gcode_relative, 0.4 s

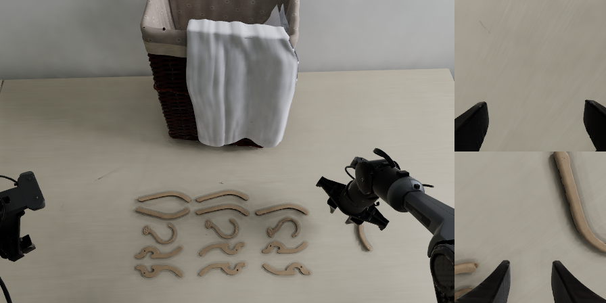R 265 -275 64, -2 -1 -100, -64 -77 2, 33. L 205 427 124, 2 2 -100, -84 -54 -2, 80. Camera -2 3 855, 48 -1 -88, 0 -100 1

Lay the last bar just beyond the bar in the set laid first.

T1 G91 G1 X-7.7 Y-29.2 Z0.0 A0.2 B0.5 C13.7 S34.3
T2 G91 G1 X0.0 Y0.0 Z0.0 A0.0 B0.0 C0.0 S80.2
